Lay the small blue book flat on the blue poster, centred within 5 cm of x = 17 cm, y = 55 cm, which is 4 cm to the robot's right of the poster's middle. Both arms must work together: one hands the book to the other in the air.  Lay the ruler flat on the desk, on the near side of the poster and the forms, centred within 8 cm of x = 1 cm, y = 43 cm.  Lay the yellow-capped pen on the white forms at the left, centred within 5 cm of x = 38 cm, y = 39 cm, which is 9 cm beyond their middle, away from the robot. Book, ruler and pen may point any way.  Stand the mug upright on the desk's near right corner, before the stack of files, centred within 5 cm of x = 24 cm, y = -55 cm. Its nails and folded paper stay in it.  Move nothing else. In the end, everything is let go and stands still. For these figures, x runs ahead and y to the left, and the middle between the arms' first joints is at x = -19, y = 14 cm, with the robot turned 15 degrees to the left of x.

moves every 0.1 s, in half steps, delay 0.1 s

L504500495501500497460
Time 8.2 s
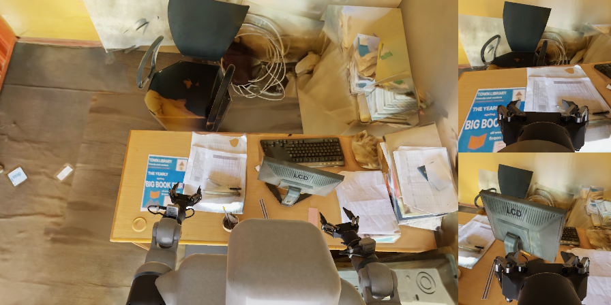C568 R590802319480557580597503522090e599733170 L458836359513561578599497486090e433786207

L508500489500500496460
L517500476500500491460e473482483
L522498468501500488477e463476476
L531500455499502485489
L537498449500502482500
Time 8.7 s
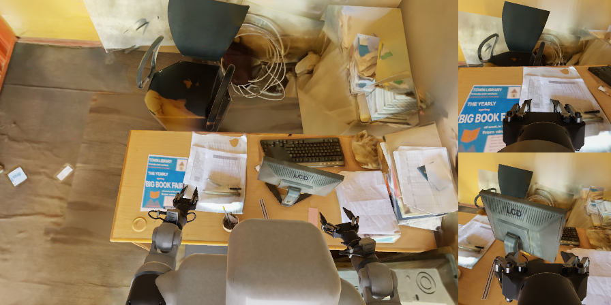C568 R590802319480557580597503522090e599733170 L463835352519559579598488486038e430782203

L536498448499502480500e481464460
L535498446501500479500e473462462
L537500445502502481500
L539502441499502480500
L537500445499500480500
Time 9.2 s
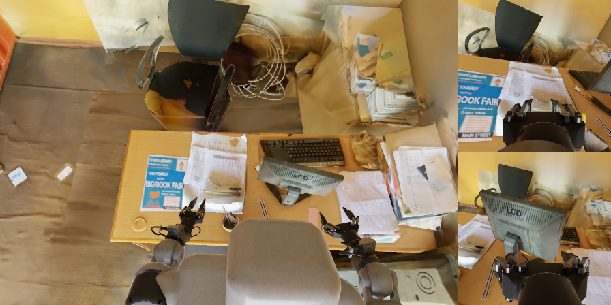C568 R590802319480557580597503522090e599733170 L472834339530553579594470485037e427773193

L539498446499500480500e483464471
L540500447499502480500e475466477
L539502448500502482500
L524504467499502489500
L524508476497502495500
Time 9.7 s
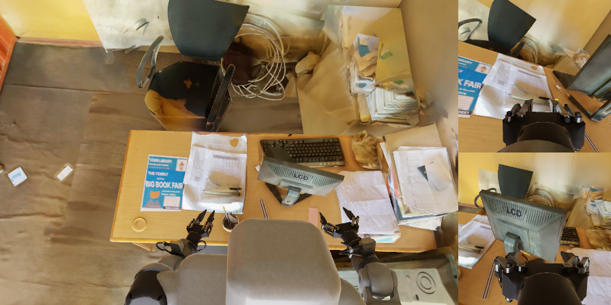C568 R590802319480557580597503522090e599733170 L481834327538548579588456484037e426766187

L528506481499500494500e487494500
L531508477499500494500e485492501
L519508484
L515506490
L514506493501500497500
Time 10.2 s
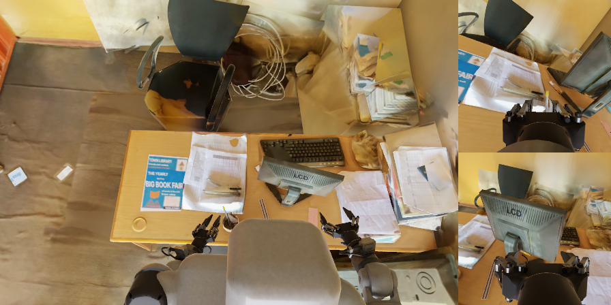C568 R590802319480557580597503522090e599733170 L487835324540547579587453484037e424765186

L517506493e490502507
L515508494e487502509
L514504497
L514504497
L514506497
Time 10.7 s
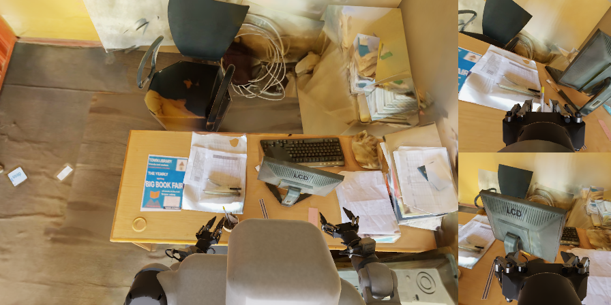C568 R590802319480557580597503522090e599733170 L490836323541546579586452484037e423766187

L511504499
Le487502509
Le486502507
hold
hold
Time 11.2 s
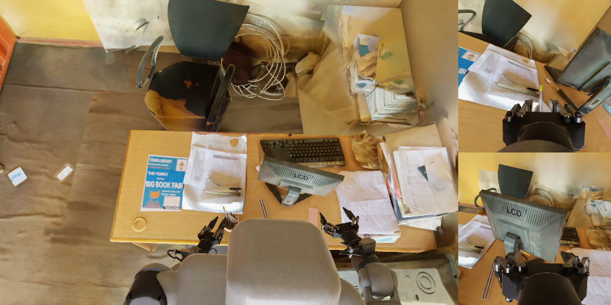C568 R590802319480557580597503522090e599733170 L492836322541546579586452484037e423766188

hold
L504504512499500498489
L508506523499498498489
L512508528499498498493
L513510525
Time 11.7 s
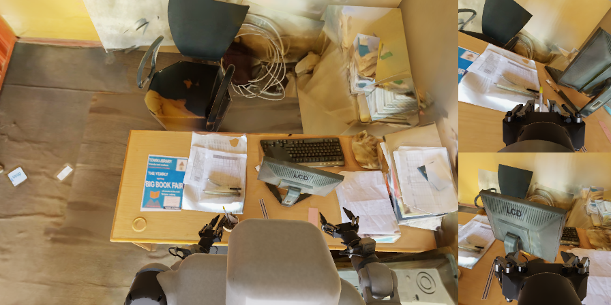C568 R590802319480557580597503522090e599733170 L493837326541546579586451485027e424769190

L509510522e492520524
L507508517e489516522
L505504509
L504504507
L506506511
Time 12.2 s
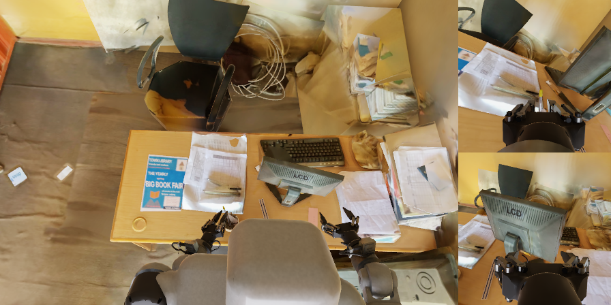C568 R590802319480557580597503522090e599733170 L495839330541546579586451485027e424773194

L506508512
L506508512e493512517
L504506507e488506515
L502502504499500498473
L502500499499500498473
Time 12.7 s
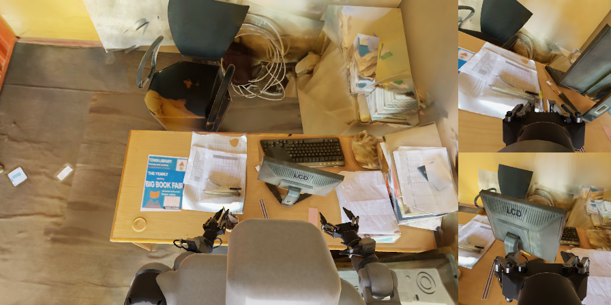C568 R590802319480557580597503522090e599733170 L496840332541546579585450485016e423775197

L500500500500500500485
L500500500500500500495
L500500500500500500495
L500500500500500500495
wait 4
L498494501
L496488505
L491472509
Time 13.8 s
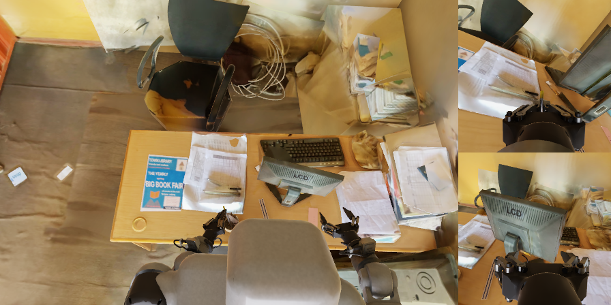C568 R590802319480557580597503522090e599733170 L496839332541546579585450485006e423775197

L489458513
R496502500 L490440512
R490504498500498500500 L493428508
R490502498 L497448506
R483506498500494500500 L499448507
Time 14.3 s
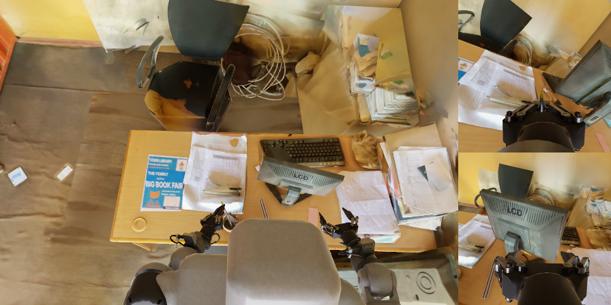C568 R589802319480557580597502523090e600733170 L494826335541546579585450485006e421773196

R471512497500490500500 L499440507
R478512496500492500500 L499448507
R472516494500490500500 L504472521495498498495
R458522493500486500500 L509490534487496498495
R448528491499484503500 L514490558488494495495
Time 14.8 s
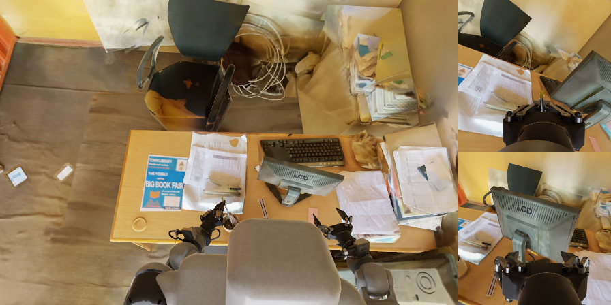C568 R582805318473556578595502532090e602732171 L495819338540550576585448489006e423776200

R445528490499484503500 L517506563486494494495
R446526492500484500500 L516514566487494496495e516556582
R444526493500482500500 L516518566485494497495e504550590
R444526493501482502500 L522520563485496497495
R446526492501482502500 L522518563484494495495
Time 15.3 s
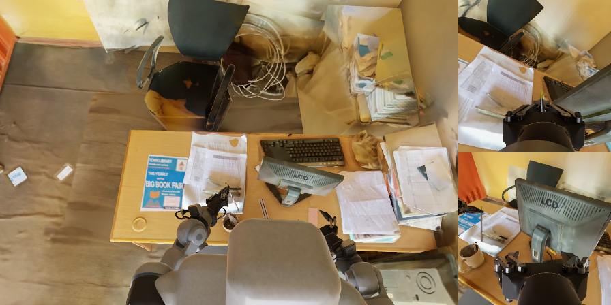C568 R568811316461556573589502545090e607734175 L500823354539560570583444501006e431789217

R446526492500484500500 L519520562484494495495e524534585
R446526492500484500500 L516518566484494495495e509528592
R444524493501482502500 L515522564485494497495
R446526492500482500500 L520520564485494497495
R446526492502482499500 L513524561482494496495e517512586
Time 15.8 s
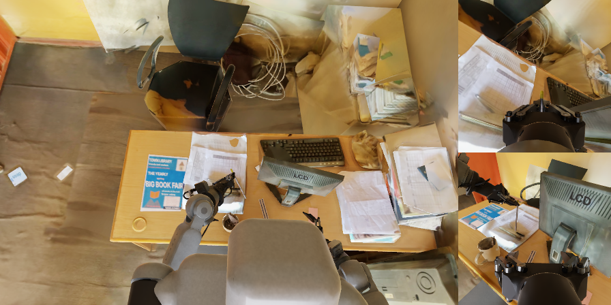C568 R554818313451556567581502558090e613737180 L505829369538568562580442515006e440797238

R445524495503484501500 L507522562484494495495e500506590
R447526494500484500500 L489530557483494498495
R447526494500482500500 L481534550479494495495
R447524494500482500500 L467536549479492495495e482494570
R447524494501482502500 L461538550479492495495e464488573
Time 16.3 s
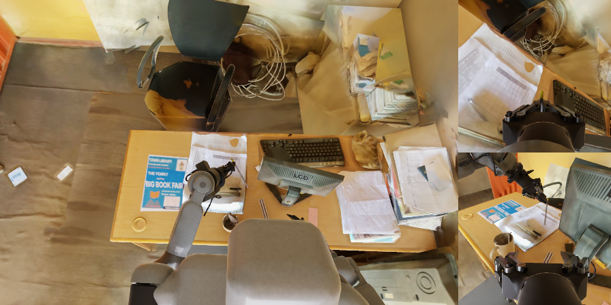C568 R541824311441555559572501570090e618744188 L504837383540576552575441530006e443798257

R444524493503482501500 L457542547480494497495
R447526494502484499500 L461540547480492497495
R447524494500484500500 L459540546479492495495e475480569
R447524494500482500500 L463536546479492495495e464474575
R448526495503482501500e476552515 L454542546478492498495
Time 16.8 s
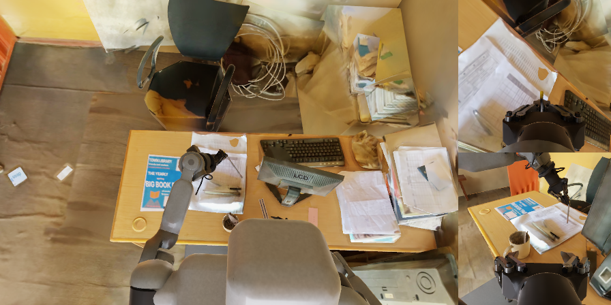C568 R527830308433555550560501580090e619753195 L493847394540583539570444545006e438794275

R448526495503484501500e462556504 L465540545479494495495
R448524504501490502500 L460540545478492496495e482464575
R446524505501492502500 L460540545478492496495e475456578
R452524507501494502500e443556498 L459544542484494499495
R459522508e430554487 L471544531487496498495
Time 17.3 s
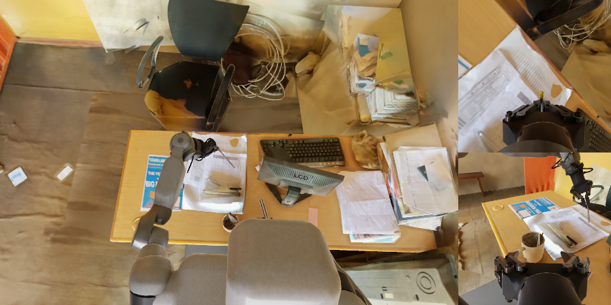C568 R515838307428555542550499587090e612764198 L485857405543586527564450558006e434786292

R469512514 L481536516490498498495
R478508509 L484528513494498501495
R483510507e448526486 L488526511
R487510505e435528480 L493524508e481476524
R491504509 L494520505e477476521
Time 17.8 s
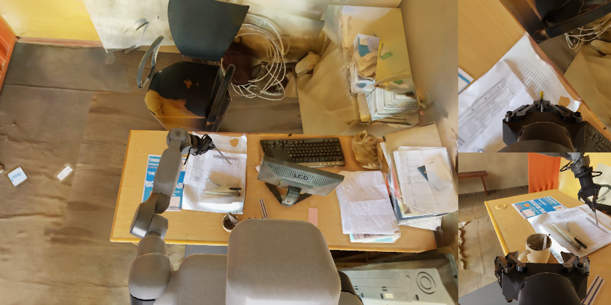C568 R509841309427554542550500587090e600772195 L483864409544587524562451561006e433780300

R494504505 L487518505
R495504503e452516486 L493514504
R495504503e439518482 L496512505
R495502507 L500512504e487480518
R496504505 L498512505e483476520
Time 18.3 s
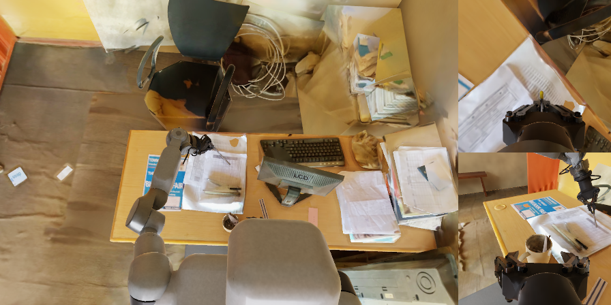C568 R508841310427554543551500586090e590775192 L483867410544586524562451561006e431777303

R495504503e465510493 L488512504
R496502502e468510494 L494506501
R500500504 L496504497
L498504496
L498504496
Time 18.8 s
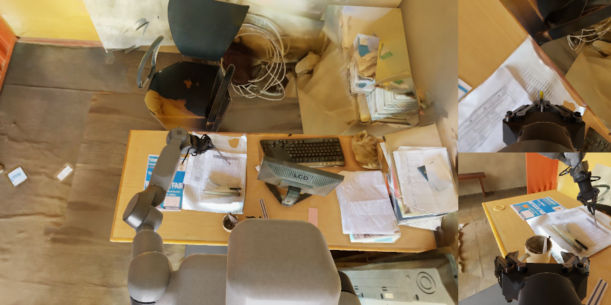C568 R507842310427554543551500586090e585776191 L481868411543587524563452561006e429774306

L496504497
L496504497
L499504498
L499504498
L496504497
L496502497
L499502498
L499504498
L499504498
L496504497498500501514
L497502499498500501513
L496504497500500500510
L495508494
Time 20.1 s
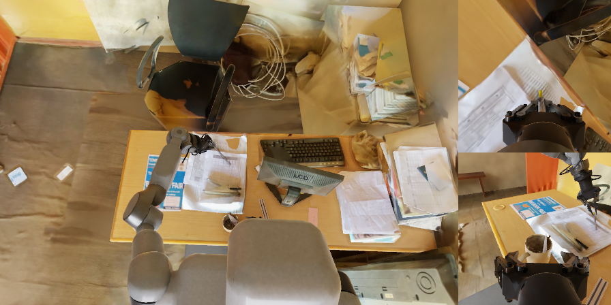C568 R507842310427554543551500586090e585776191 L482867412544587524563451561016e430774306

L495508494
L495510494
L494510492
L491494491
L487478489
L485448492
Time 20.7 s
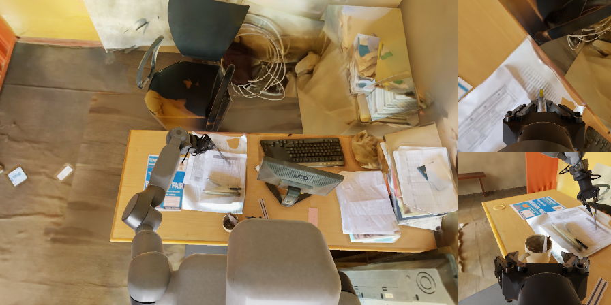C568 R507842310427554543551500586090e585776191 L480866410543587523563453561017e427774304

L488422495e448486486
L492430497e452480494
L494452497
L504476498
L503490501
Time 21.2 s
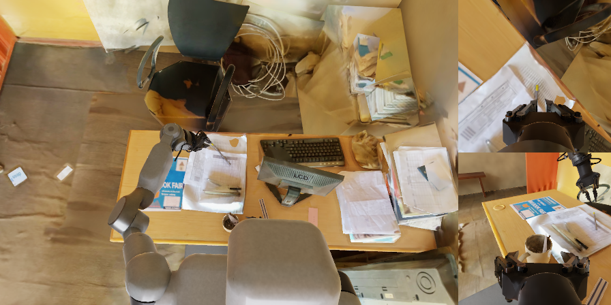C568 R507842310427554543551500586090e585777192 L478853408543587523563452561017e419773302

hold
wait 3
R487508509498492496500
R473518517496488493500
R465518525500490496500e472538537
R467518519e460530523
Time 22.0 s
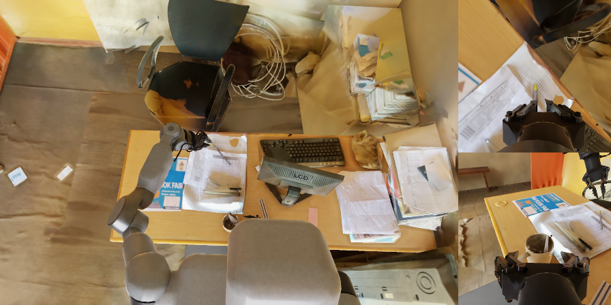C568 R504846311427558537545500589090e584780196 L478853408543587524563452561017e418772302

R472514519
R483506511
R493500504
hold
hold
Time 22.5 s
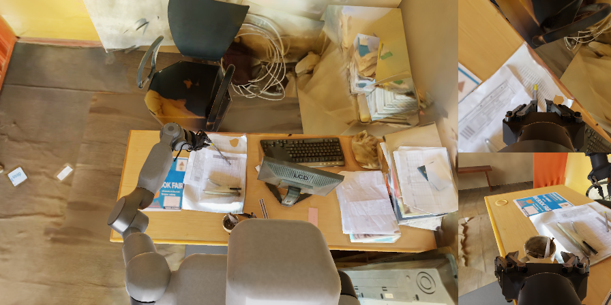C568 R500848313427557537545500589090e580784199 L478853408543587524563452561017e418772302

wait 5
R493504504498490496500
R488508506497484495500
R490506512500486496500e499522537
R493506508499492498500e491514522
R491504509500496500500
R493506508
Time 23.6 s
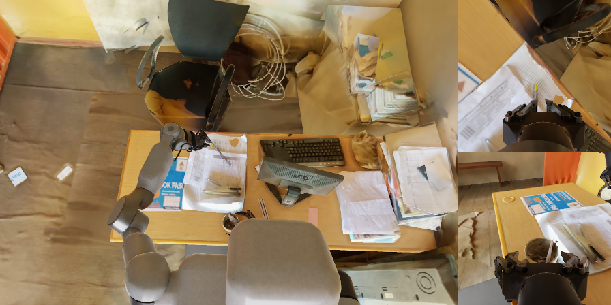C568 R498849315425559529536500593090e581787205 L478853408543587524563452561017e418772302

R489508506499496498500
R489506506
R495502503500498500460
R497502499498500501460
R500502500498500501460
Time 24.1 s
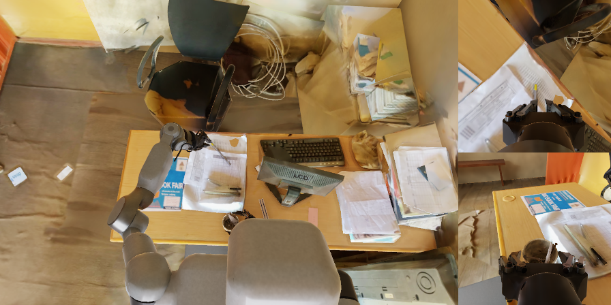C568 R496850316425560528535500594069e580789208 L478853408543587524563452561017e418772302

R500500500500500500460
R502500499500500500460
R502500499500500500460
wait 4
R506492499
R512484501
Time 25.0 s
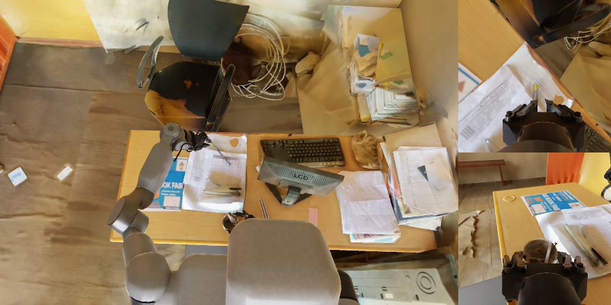C568 R496850315425560527535500594069e581788207 L478853408543587524563452561017e418772302

R526468502
R537456506500502500490 Le487484509
R553460506502506499490e498488479 Le483480511
R561466504503508501490e496486471
R567478503501510502490
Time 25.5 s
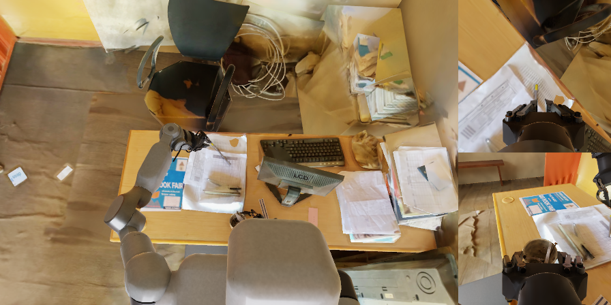C568 R507843315426560530538501593069e583786204 L478853408543587523563452561017e416770303

R571486502500510500490
R574492500499512498490 L502498504e489484510
R572490501502512499490 Le488480511
R572490499502510499490 L496502500
R572492499500510500490
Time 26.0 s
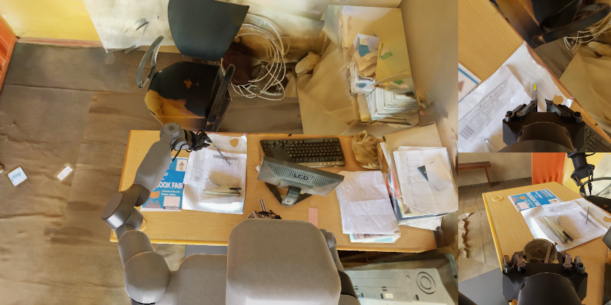C568 R525841316429560537546501589069e586781197 L478853408543587524563452561017e414768304

R572492501500512500490e528474481
R572492501500512500490e528474481
R575496497499510498490 Le491484509
R573496498499510498490 Le489482510
R573494498502510499490 L496500500
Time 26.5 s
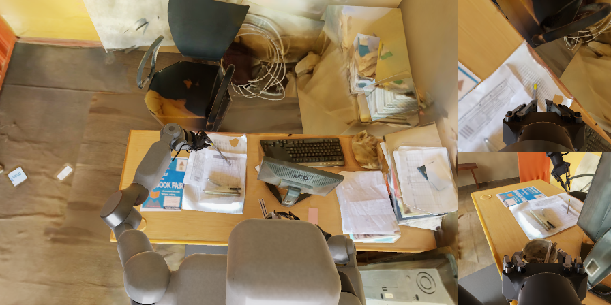C568 R543839316433560543555501584069e590775192 L478853408543587524563452561017e413767305

R574492500502512499490
R574494500499512498490
R572494499500512500490
R572494501500512500490 Le494486510
R573494498500512500490e514484493 Le492482511
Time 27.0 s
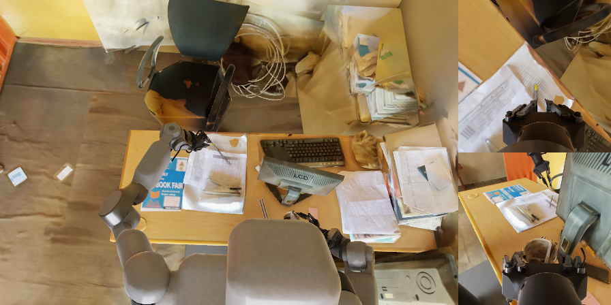C568 R560837315438560550563501577069e591772189 L478853408544587524563452561017e413765305

R574492500500510500490e517484493
R576496499499510498490
R575494502502512499490
R572492501502512499490
R573492498500512500490 L503498496498500501540
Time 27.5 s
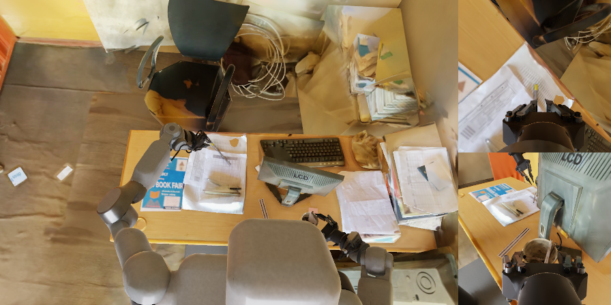C568 R579836315443560556571500571069e593769188 L478853408543587524563452561017e411763306

R572492501500510500490 L506498490499502503540e491488505
R574492500500512500490 L512500480500504504540e488488502
R574490500500514500490 L516500469499506507540
R573490498502516499490e511488494 L525500458498508510530
R572490496502516499490e507486492 L531500448499510512517
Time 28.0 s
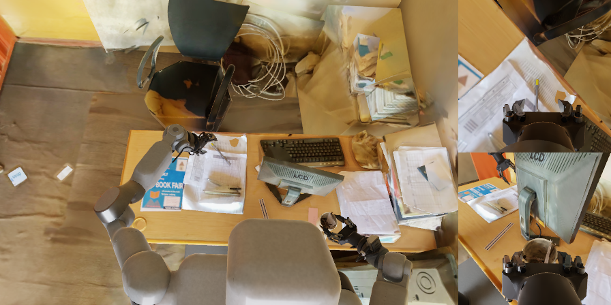C568 R597834315450560563578501562069e594768187 L481852403539589522567456560085e409762306

R572490492499518498490 L533502442499512512505
R575486493500522500490 L533500442499512512500
R573486494500522500490 L531500443499510512500
R574488491500522500490 L533500442499510512500
R573486494502522499490 L533500442499510512500
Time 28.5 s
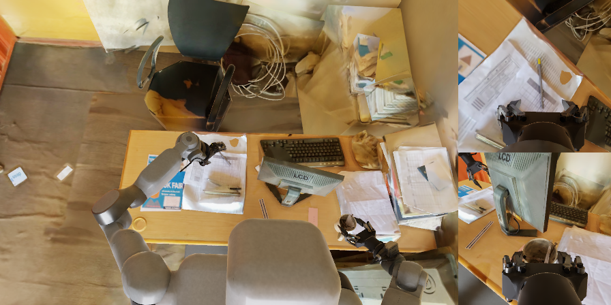C568 R615831314462560570588500548069e594766185 L488852390531593518576464554089e408762304

R572488492500522500490 L534500444499510512500
R572488492500522500490 L534500444498512513500
R573486494502522499490 L536498443497512511500
R572486492503522501490 L532498445498510510500e513516495
R571486493503522501490e504496498 L530498446501510511500e513516495
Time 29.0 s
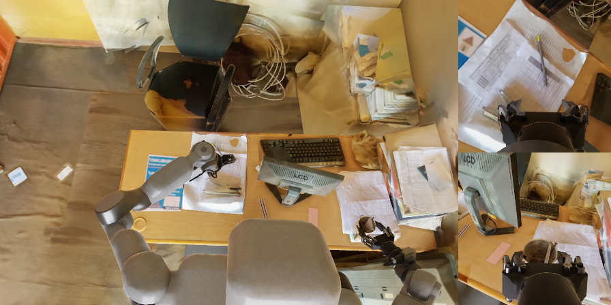C568 R633829311476560576595500530069e593767185 L495851376522596515584474547089e410764304

R573486494500522500490e506496499 L536498443499510512500
R572486492500520500490 L537498445499510512500
R574482495502522499490 L535498446499512512500
R574484495502522499490 L532498445499512512500
R571484494502522499490 L533498447499510512500
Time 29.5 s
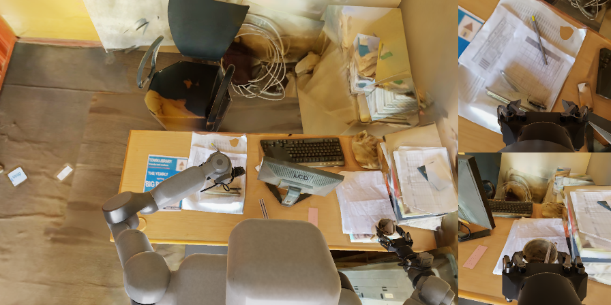C568 R651826309491561579599500511069e592768186 L503851362512598513590484540089e414766306

R574488495502526499490 L533496447499510512500
R573488498502530499490 L533496447499510512500e525488526
R571492497503532501490 L531496448499510512500e526482532
R571492497504532500490e490516512 L530496449499512512500
R571494497503534501490e493516513 L530498446499510512500
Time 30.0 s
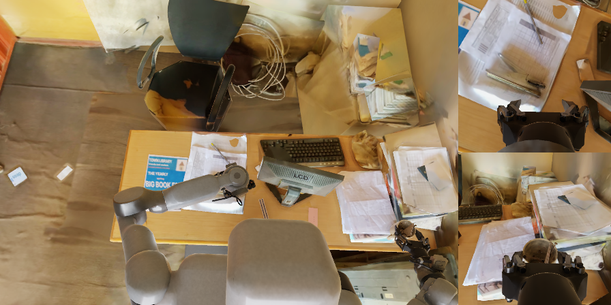C568 R671825308513560579599500484069e591772189 L511850349503599511594494532089e422765311

R569496494500534500490 L532500449501510511500
R569492498504534498490 L536502452500510509500e541478535
R566494502504532498490 L536508457499506507500e544472540
R562502502504528500490e506516524 L535510468501506506500
R557516502504520500490e520504517 L540520468
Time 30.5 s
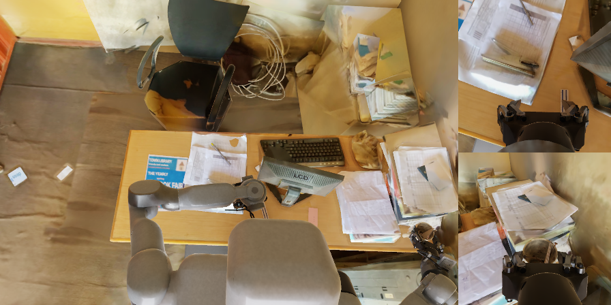C568 R689826306536560571589500455069e590777194 L520851337496599511597501526089e432763317

R552532500500512500490 L544526472e551496516
R543544505500506500490 L543530471e553490520
R538550507 L542526481
R525554505e525496514 L539524480
R515548503e522494509 L533524481
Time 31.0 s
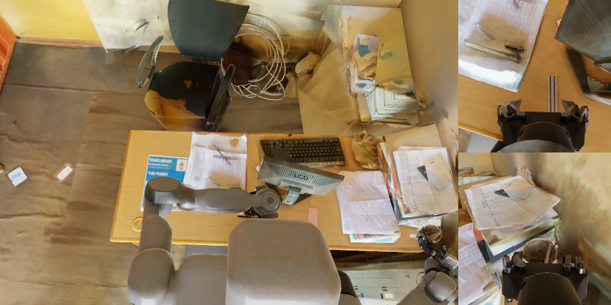C568 R700838305540560569586500449069e594778199 L531857330496599511597501526089e444763319

R511538503 L527520483e539490509
R506520503 L514512493e527478517
R503514505 L510506502
R502514508 L510508497
R500518504 L514508493
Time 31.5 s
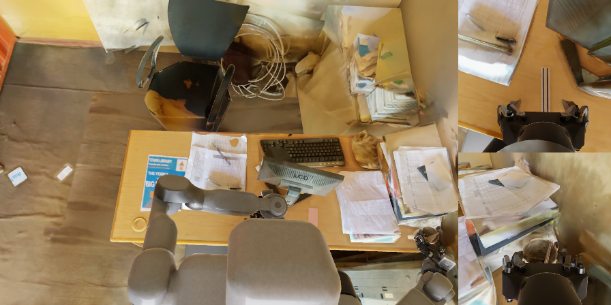C568 R701846305540560569586500450069e597778200 L536860328495599511597502526089e450762321

R501514506 L510508493e518488509
R501510506 L509506495e519484510
R501506506e509496500 L505502502
R501506506e509496500 L506504499
R502508504 L507504496
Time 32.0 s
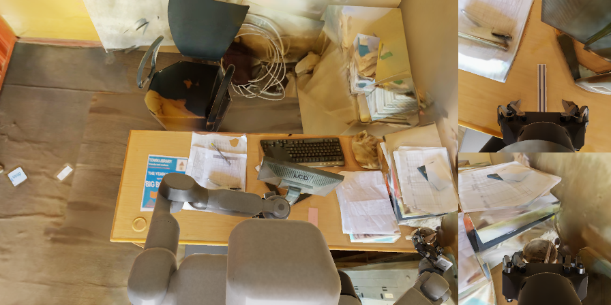C568 R701849305540560569586500450069e597778201 L538861327495599511597502526089e453761322

R502510504 L508506494
R503502505 L504506495e512492505
L503502496e510492506
L500498504
hold
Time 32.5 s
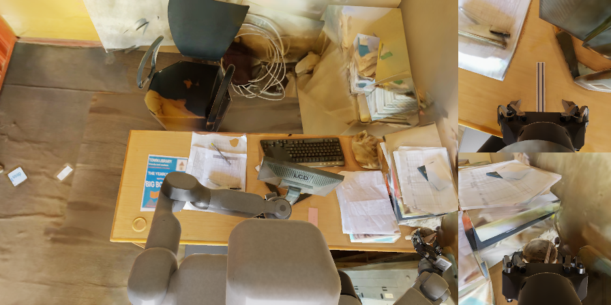C568 R701850305540560569586500450069e597778202 L539862326495599511597502526089e454760322

hold
R499502503500500500514
R498502501500500500512
R498500501500500500510
hold
